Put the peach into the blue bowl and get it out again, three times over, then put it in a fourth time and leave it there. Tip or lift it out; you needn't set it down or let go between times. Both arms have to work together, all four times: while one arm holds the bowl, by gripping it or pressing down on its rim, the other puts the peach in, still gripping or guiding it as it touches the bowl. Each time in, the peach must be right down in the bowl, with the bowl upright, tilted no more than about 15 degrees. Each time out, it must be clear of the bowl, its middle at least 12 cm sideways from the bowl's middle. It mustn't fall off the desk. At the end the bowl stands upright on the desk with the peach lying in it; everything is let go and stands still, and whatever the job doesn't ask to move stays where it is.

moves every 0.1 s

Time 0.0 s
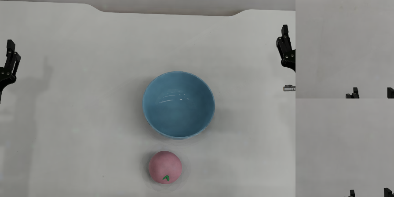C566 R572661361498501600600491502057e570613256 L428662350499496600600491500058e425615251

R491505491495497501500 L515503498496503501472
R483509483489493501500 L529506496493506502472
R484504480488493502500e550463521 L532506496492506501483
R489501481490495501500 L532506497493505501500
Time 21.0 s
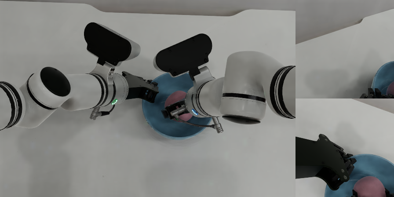C566 R516697335483593533588499547049e555576287 L502695346547578542579484441004e440591283

R496508498
R497506498
R498506499
R498507500
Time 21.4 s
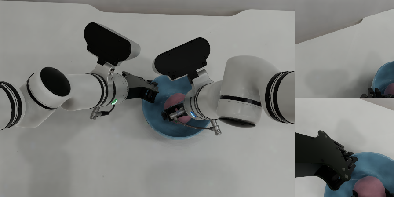C566 R516699335483593533588499547049e555579286 L502695346547578542579484441004e440591283

R497508499
R497505498
R498502497
R498502496
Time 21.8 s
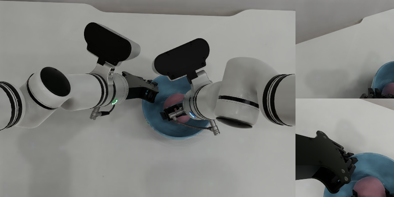C566 R515700336483593534588499547048e554580286 L502695346547578542579484441004e440591283

R498502496
R498502496
R498502496
R499502496
R499502496
R499502496
R499502496
R499502496
R499502496
R499502496
R499501496
R499500496
R499500496500500501514
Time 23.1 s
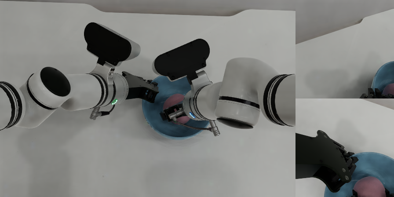C566 R515700335483593534589500546050e554580286 L502695346547578542579484441004e440591283

R499500498500500500510
R499500499500499500506
R499499502
R499499502
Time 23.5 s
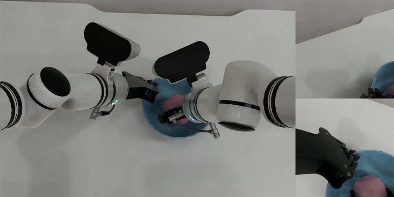C566 R515700334482593533588500547057e554580286 L502695346547578542579484441004e440591283

R500498502
R500498502
R500494500
R501490498
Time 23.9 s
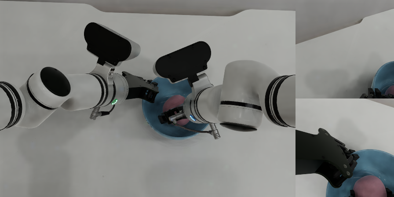C566 R515699333482593533589501546057e555578287 L502695346547578542579484441004e440591283

R502485498
R503482498
R503487501
R501494504
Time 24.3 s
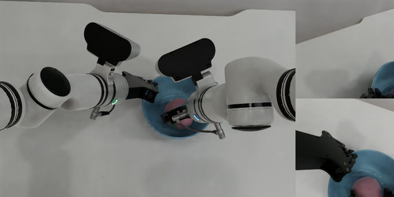C566 R516695332482593533588500547057e557573288 L502695346547578542579484441004e440591283

R499498502
R499499501
R499499501
R498499501
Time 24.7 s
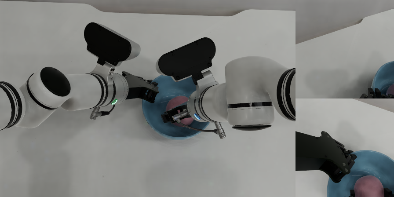C566 R516695332482593533588500547057e557573288 L502695346547578542579484441004e440591283

R498499501
R499499501
R499498502
R499498502
R499498502
R499499502
R499499501
hold
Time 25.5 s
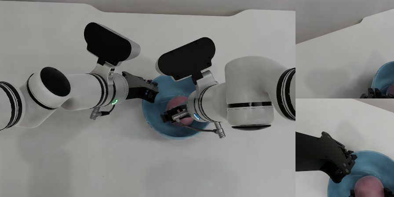C566 R516695332482593533588500547057e557573288 L502695346547578542579484441004e440591283

hold
hold
R500493499 L500500500500500500520
R502488497 L500500500500500500520
